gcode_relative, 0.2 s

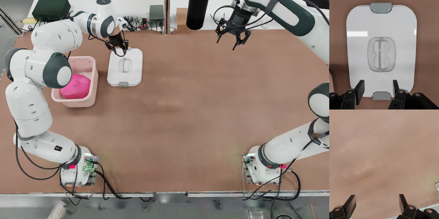R 440 -261 454, -24 21 -95, -46 -88 -8, 73. L 632 307 185, 0 -1 -100, 1 -100 1, 49. Camera -201 23 1144, 41 0 -91, 0 -100 0

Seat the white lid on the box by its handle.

T1 G91 G1 X0.0 Y0.0 Z0.0 A0.0 B0.0 C0.0 S72.7
T2 G91 G1 X0.6 Y-0.1 Z-0.4 A0.0 B0.0 C0.0 S49.5
